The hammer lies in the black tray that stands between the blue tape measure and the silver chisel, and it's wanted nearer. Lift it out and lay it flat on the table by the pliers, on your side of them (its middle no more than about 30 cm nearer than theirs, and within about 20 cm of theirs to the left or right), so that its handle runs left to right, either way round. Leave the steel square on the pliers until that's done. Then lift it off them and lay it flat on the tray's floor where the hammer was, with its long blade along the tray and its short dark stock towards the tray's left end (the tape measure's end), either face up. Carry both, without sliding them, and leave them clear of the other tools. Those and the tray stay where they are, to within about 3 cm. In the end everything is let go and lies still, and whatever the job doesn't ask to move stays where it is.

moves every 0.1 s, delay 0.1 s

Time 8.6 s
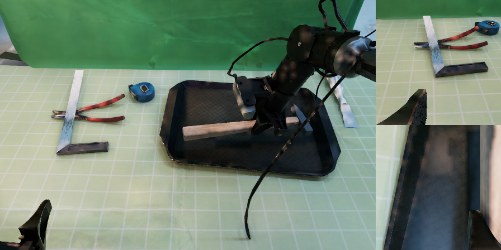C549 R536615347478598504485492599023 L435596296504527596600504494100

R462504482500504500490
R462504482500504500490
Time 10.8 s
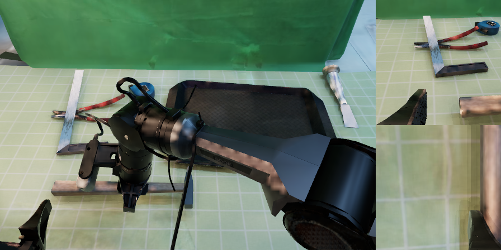C549 R474627315483598505501495600023 L435596296504527596600504494100

R499517504
R499511504
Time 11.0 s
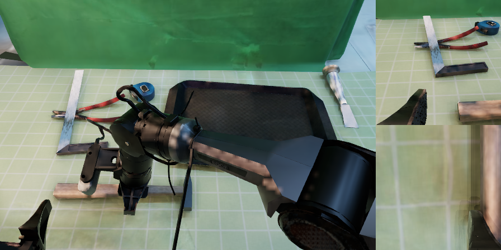C549 R474629315482598506501494600023 L435596296504527596600504494100

R499508503501500501538
R500507503501500500538
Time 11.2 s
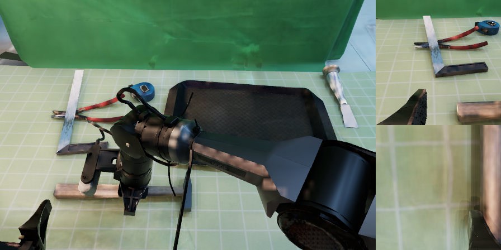C549 R474629315482598506501494600030 L435596296504527596600504494100

R500506503501500500530
R502506502500500499510
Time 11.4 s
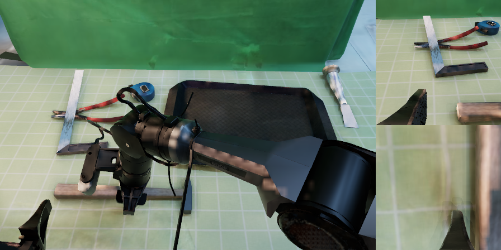C549 R473629316481598507501493600059 L435596296504527596600504494100

R503499501
R504492500
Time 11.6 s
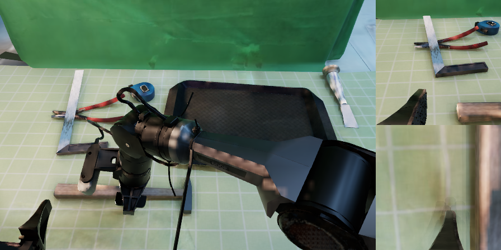C549 R473629316481598507501493600060 L435596296504527596600504494100

R506483499
R507477498
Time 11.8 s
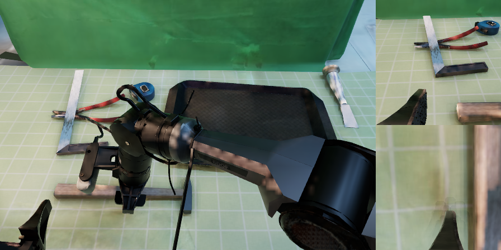C549 R473625316481598507501493600060 L435596296504527596600504494100

R507476498
R507478498
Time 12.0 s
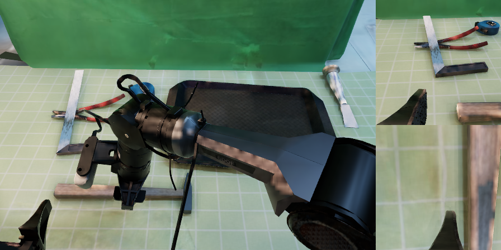C549 R474620315480598507501493600060 L435596296504527596600504494100

R507488498
R506498499
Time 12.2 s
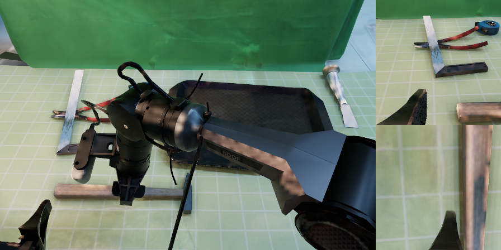C549 R474617315480598507501493600060 L435596296504527596600504494100

R505504500
R504506500
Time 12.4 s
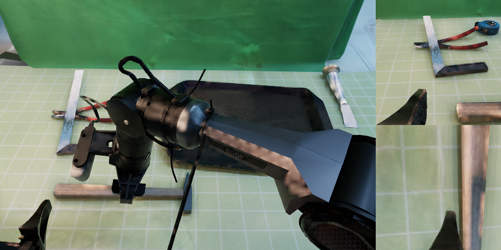C549 R474616315480598507501493600060 L435596296504527596600504494100

R504506500
R504506500
R503506500
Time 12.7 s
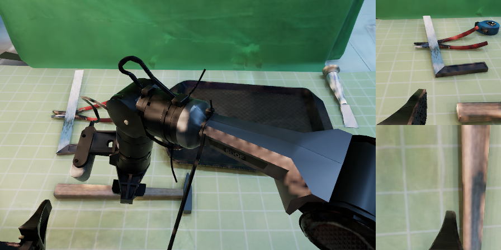C549 R475616315481598507501493600060 L435596296504527596600504494100

R502505500
R502505500
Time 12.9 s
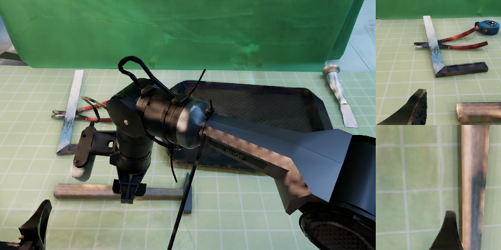C549 R475616315481598507501493600060 L435596296504527596600504494100

R502504500
R501504500
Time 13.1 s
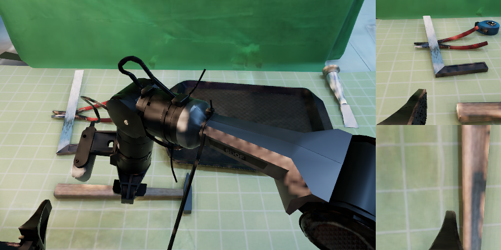C549 R475616315481598507501493600060 L435596296504527596600504494100

R501504500
R501503500
R501502500
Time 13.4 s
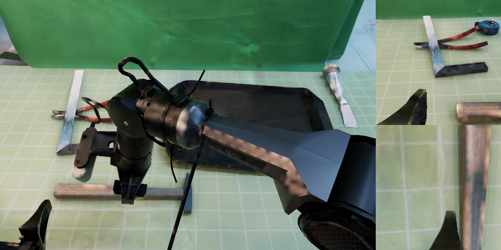C549 R475617315482598507501493600060 L435596296504527596600504494100

hold
hold
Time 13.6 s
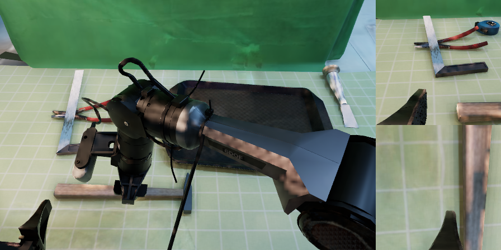C549 R475617315482598507501493600060 L435596296504527596600504494100

R512499496500502500500
R524498493500504500500
R532494491501505501500
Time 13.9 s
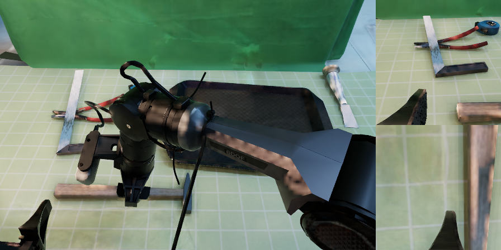C549 R480619313485599505502496600060 L435596296504527596600504494100

R533488492502506503500
R533486492502506503500
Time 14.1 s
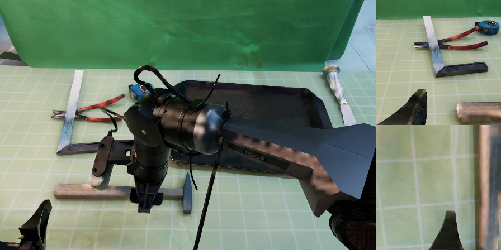C549 R486619311486599505505496600060 L435596296504527596600504494100

R533487492502506503500
R534489492502506503500
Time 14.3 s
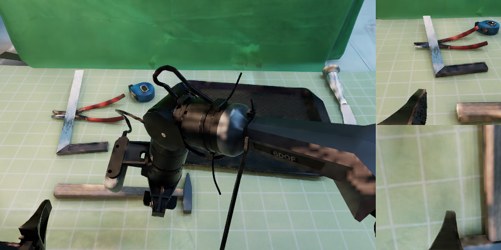C549 R493617309486599506509496600060 L435596296504527596600504494100

R534490491502506503500
R534490491502506503500 L501497506494499495500
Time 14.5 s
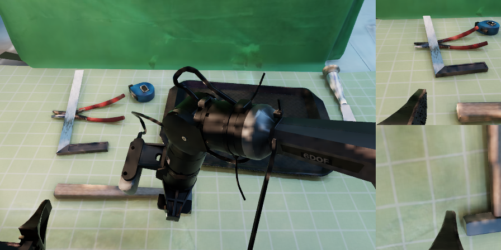C549 R499616307486599506512496599060 L435596296504527596600504494100

R534490491502506502500 L501495511489498491500
R535490491502506502500 L502493516485496487500
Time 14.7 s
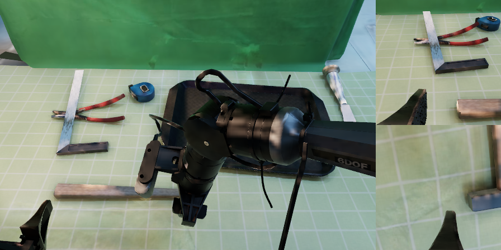C549 R506616305486599507516496599060 L435597297504534594600502495100

R535490492502506502500 L503493518485494485500
R535491492502505502500 L503498518484493485500
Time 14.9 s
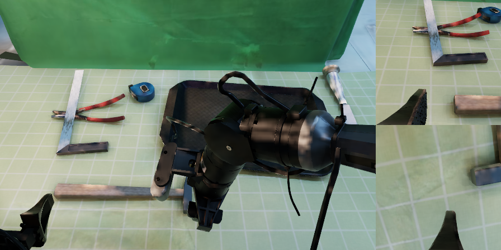C549 R512615303487599507519496598060 L436596299505543590600494497100

R535491491502505502500 L503501517483492486500
R535491491502505502500 L502505516482491486500
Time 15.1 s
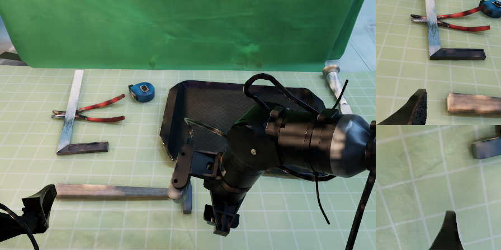C549 R519614301487599507522496597060 L436596302505551586599486502100

R535492491502506502500 L502508514481490487500
R535492491502506502500 L501509514481489489500
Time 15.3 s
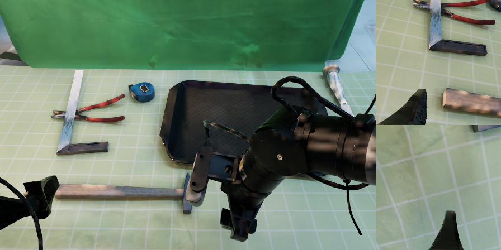C549 R525613298488599508526496596060 L436598304505559580597479510100

R535492491502505502500 L501509513481488490500
R535492490502505502500 L500509513481487491500
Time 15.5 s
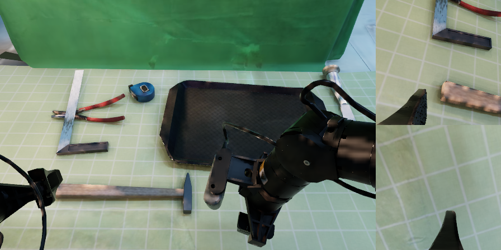C549 R533612296488599509531495595060 L436600307503569572594474521100

R535493490502505502500 L500510513481487491500
R530494491501504501500 L500510513482486492500
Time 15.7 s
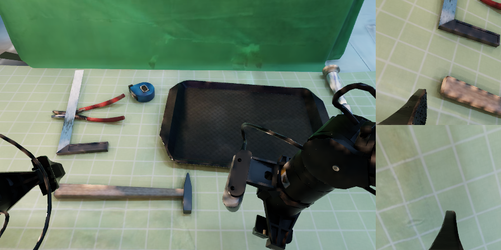C549 R540611295488599510534494594060 L436601309501577564591472531100

R525495491 L500510513483485492500
R514496494 L500509513484483492500
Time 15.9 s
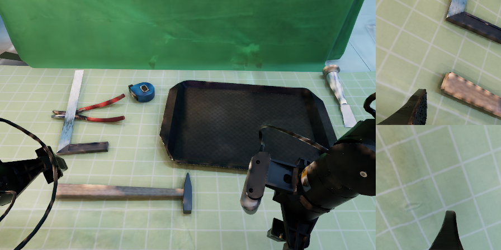C549 R543610294489599511535494593060 L436602311500581559587471539100

R506497496 L499509513484483494500
R500497498 L499509514484482495500
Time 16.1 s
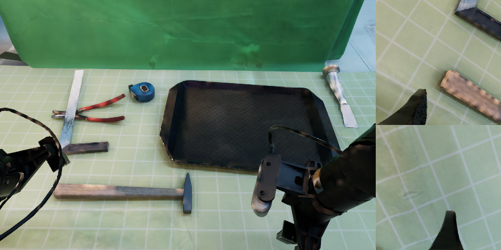C549 R545610293489599511535494593060 L436604313498586551582472550100

R498497498 L499509514485482495500
R498497498 L498508515486481496500
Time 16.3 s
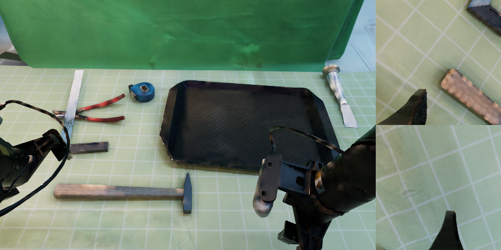C549 R545610293489599511535494593060 L435606316496590543575475561100

R498497499 L498507516487480497500
R498498499 L499507516488479498500
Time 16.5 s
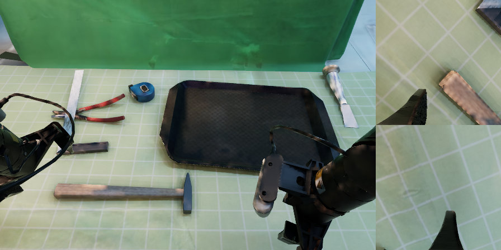C549 R545610293488599511535494594060 L435607319494593535567478571100

L499507517488479498500
L499507518489478499500
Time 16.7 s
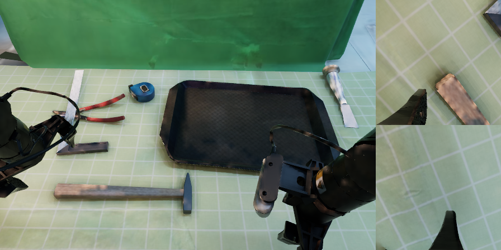C549 R545609293488599511535494594060 L435608322491595528558482580100

L499507518490478499500
L499506519492477500500
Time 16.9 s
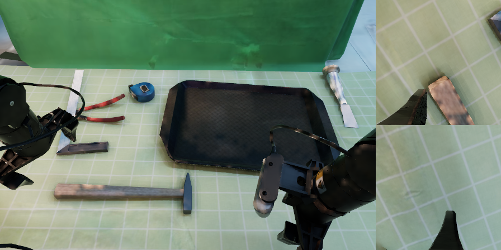C549 R545609293487599511535494594060 L435609326489597522547486587100

L499506520493477501500
L500506521494476501500
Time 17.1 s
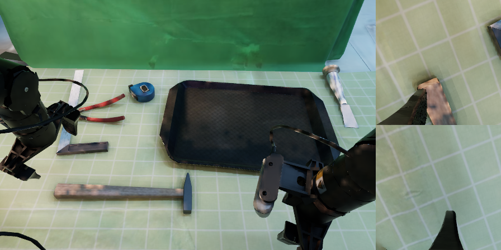C549 R545609293487599511535494594060 L435610330486598516532489594100

L500506521494476501500
L501506520496478502500
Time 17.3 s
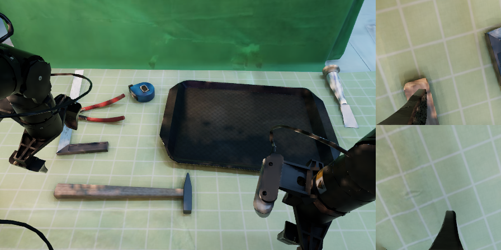C549 R545609293487599511535494594060 L435611335484598512519491598100

L501505517497481502500
L501504514498484502500
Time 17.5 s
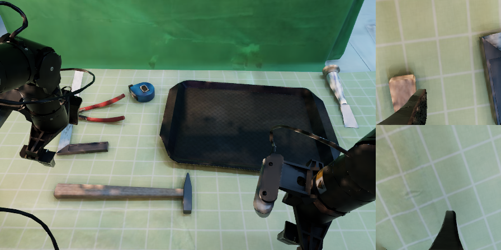C549 R545609293487599511535494594060 L435612337482598510511492599100

L500503508498489502500
L500502506498492502500
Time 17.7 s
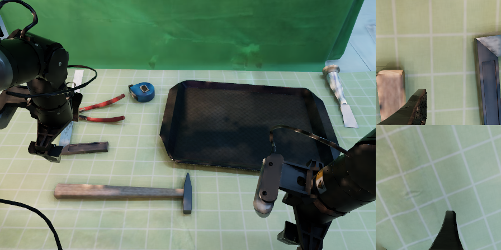C549 R545609293487599511535494594060 L435613339481598508503492600100

L500502506498493502500
L501502507499492501500
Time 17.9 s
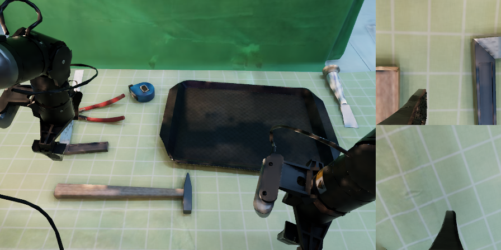C549 R545609293487599511535494594060 L435613340481598507499493600100

L501502507499492501500
L501502506499492502500
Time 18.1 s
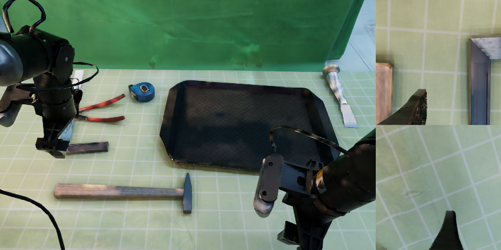C549 R545609293487599511535494594060 L435613342480598507494492599100

L501502505498493502500
L500502502498496502500
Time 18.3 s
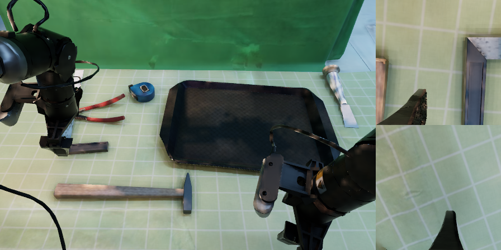C549 R545609293487599511535494594060 L436614343480598506490492599100

hold
hold
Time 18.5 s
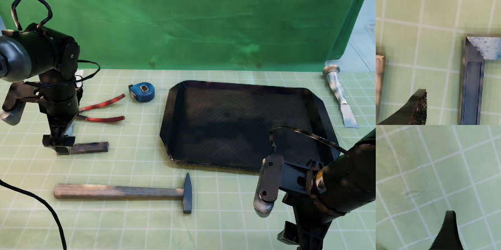C549 R545609293487599511535494594060 L436614344480598505489492599100

hold
hold
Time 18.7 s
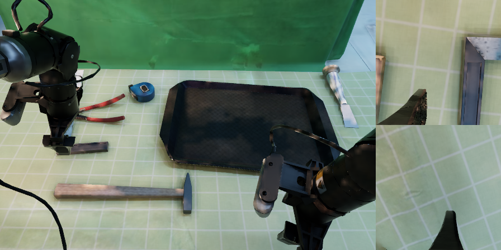C549 R545609293487599511535494594060 L435614344479598505489493599100

hold
hold
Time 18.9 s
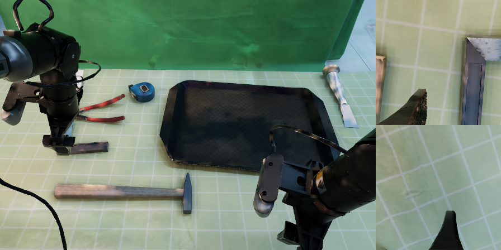C549 R545609293487599511535494594060 L435614343479598504489493599100

hold
hold
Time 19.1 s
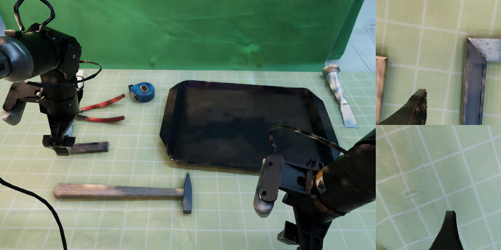C549 R545609293487599511535494594060 L435614343478598504489494599100

hold
L503510501500500500460
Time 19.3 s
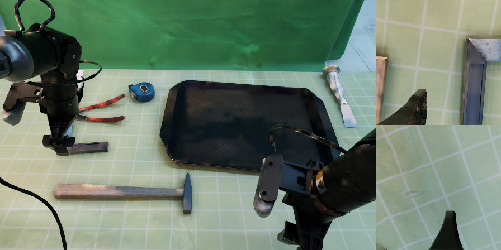C549 R545609293487599511535494594060 L435614343478598504489494599100

L506521502499500500460
L508532504499500500465
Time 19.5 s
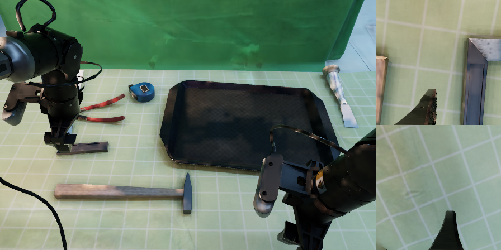C549 R545609293487599511535494594060 L436616343478597503489495599066

L508539504499501500483
L505535502499501500494
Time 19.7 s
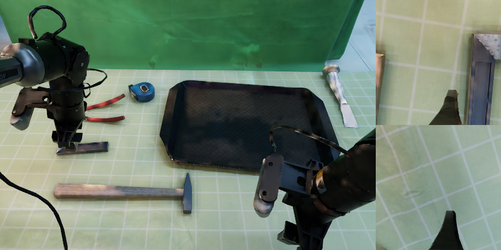C549 R545609293487599511535494594060 L437622344478597502489496599051

L502529501
L500521500
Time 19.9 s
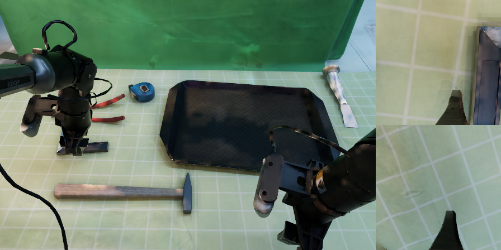C549 R545609293487599511535494594060 L438628344477597501489496599050

L500517501
L500511500
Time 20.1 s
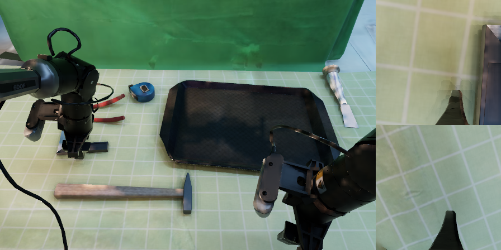C549 R545609293487599511535494594060 L438630344477597501489496599050

L500507500
L500504499501500499460
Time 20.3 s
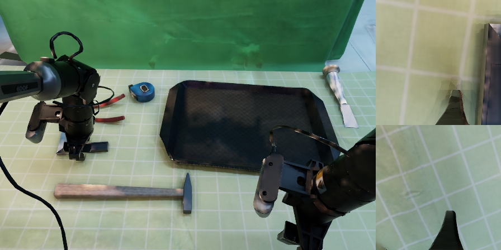C549 R545609293487599511535494594060 L438631344477597501489496599050

L499503499501500499460
L499503499500500500464
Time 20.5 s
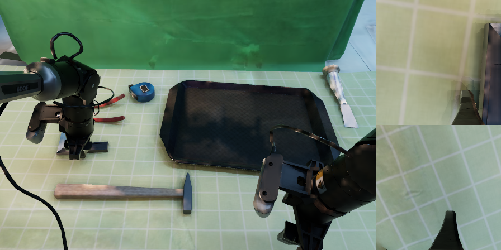C549 R545609293487599511535494594060 L438631344478597502489496599023

L499503499500500500477
L499502499500500500477
